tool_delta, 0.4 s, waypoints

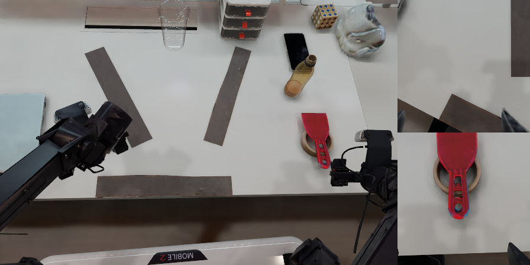R 415 706 247, -1 81 59, 100 1 0, 85. L -197 707 266, -24 91 35, 87 4 50, 82. Camera 859, 7 91 41, 100 -7 0

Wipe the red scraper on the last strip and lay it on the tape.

done
